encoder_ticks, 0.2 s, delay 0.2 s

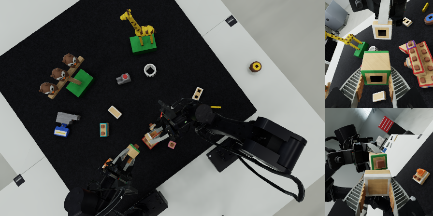R joints 27 99 30 82 -63 69, 254 18 243, 2 99 11, 54 9 -84, 30. L joints -2 57 43 -26 55 76, 254 115 253, 40 -83 -38, -79 -9 -61, 31. Camera 294 -49 833, 5 -3 -100, -57 -82 0
2351,3175,2391,2984,1330,2830,30,2027,2693,2543,1748,2671,2911,31

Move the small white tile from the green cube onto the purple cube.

2363,3170,2394,2996,1310,2835,9,2031,2700,2551,1710,2735,2946,10
